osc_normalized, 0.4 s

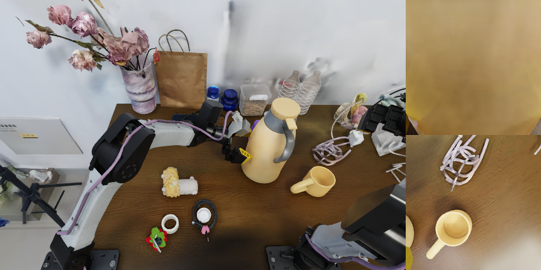R 213 -486 303, 40 -24 -88, -53 -85 0, 94. L 330 -191 118, -19 -94 -28, -98 20 1, 94. Camera -120 -1 698, 65 -4 -76, -3 -100 3

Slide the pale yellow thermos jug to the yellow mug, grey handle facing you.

[0.000, 0.000, 0.000, 0.000, 0.000, 0.000, -1.00, 0.036, 0.164, 0.057, -0.010, -0.007, 0.025, -1.00]
